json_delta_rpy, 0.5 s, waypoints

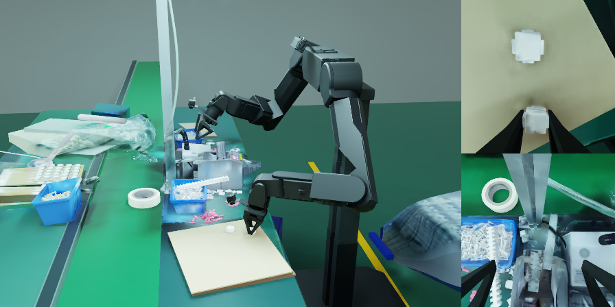R 442 -231 230, 59 0 -81, -1 -100 0, 99. L 288 234 34, 18 -8 -98, -38 -92 0, 26. Camera 527 1781 877, -10 -93 -34, -99 11 0

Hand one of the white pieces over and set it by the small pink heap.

{"right": {"position": {"x": -66.8, "y": 69.5, "z": 16.4}, "rotation": {"roll": 3.9, "pitch": -8.1, "yaw": 17.8}}, "left": {"position": {"x": 3.9, "y": -35.4, "z": 63.5}, "rotation": {"roll": -13.3, "pitch": 5.1, "yaw": -1.0}, "grip": 0.15}}
